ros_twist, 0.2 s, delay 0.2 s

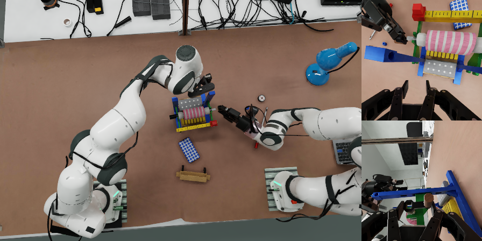R 434 -160 153, 62 78 -7, -10 -1 -99, 64. L 542 -50 216, -9 -24 -97, -25 95 -21, 45. Camera 237 72 1203, 14 -1 -99, -7 -100 0

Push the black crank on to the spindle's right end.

right_twist: {linear: {x: 0.000, y: 0.000, z: 0.000}, angular: {x: 0.00, y: 0.00, z: 0.00}}
right_gripper: {position: 0.023}
left_twist: {linear: {x: 0.000, y: 0.000, z: 0.000}, angular: {x: 0.00, y: 0.00, z: 0.00}}
left_gripper: {position: 0.045}
